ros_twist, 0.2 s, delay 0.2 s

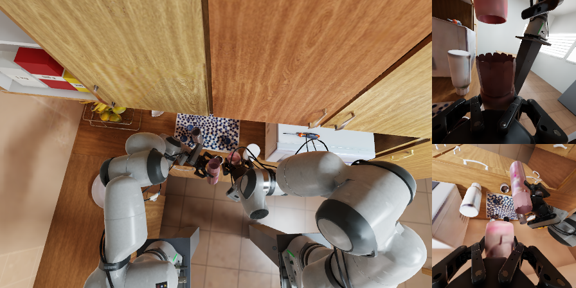R 423 -28 374, 71 17 -68, -12 98 12, 69. L 395 61 185, -47 -83 -30, -88 41 23, 70. Camera 204 63 1457, 26 -1 -96, -3 -100 0

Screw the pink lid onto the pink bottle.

right_twist: {linear: {x: -0.020, y: 0.037, z: -0.074}, angular: {x: -0.01, y: 0.02, z: 0.13}}
right_gripper: {position: 0.029}
left_twist: {linear: {x: -0.028, y: -0.058, z: 0.005}, angular: {x: -0.05, y: -0.01, z: -0.12}}
left_gripper: {position: 0.030}
